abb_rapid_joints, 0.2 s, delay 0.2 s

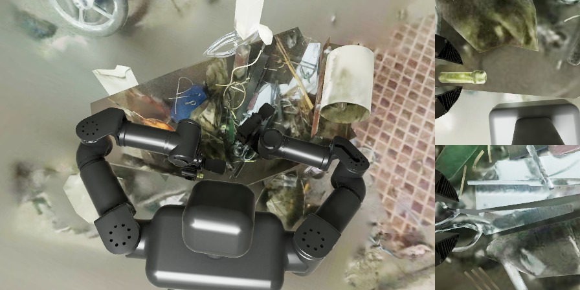R joints -71 -39 89 -115 -157 -23 -84, 403 -95 48, 6 -3 -100, -60 -80 -1, 39. L joints -91 36 -98 -133 88 86 7, 267 112 47, 1 0 -100, -99 11 -1, 28. Camera 5 3 1254, 30 2 -95, 8 -100 1
T_ROB_R: MoveAbsJ [-71.2,-39.2,88.6,-115.0,-156.6,-22.8,-84.4], vmax, fine, tool0;
T_ROB_R: g_MoveTo 39.3;
T_ROB_L: MoveAbsJ [-91.2,36.4,-97.6,-133.1,87.7,85.9,7.4], vmax, fine, tool0;
T_ROB_L: g_MoveTo 28.5;

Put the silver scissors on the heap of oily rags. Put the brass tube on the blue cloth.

T_ROB_R: MoveAbsJ [-73.3,-37.9,95.5,-112.3,-158.5,-23.3,-78.3], vmax, fine, tool0;
T_ROB_R: g_MoveTo 39.5;
T_ROB_L: MoveAbsJ [-92.7,34.9,-106.2,-130.8,86.0,79.0,9.2], vmax, fine, tool0;
T_ROB_L: g_MoveTo 33.4;
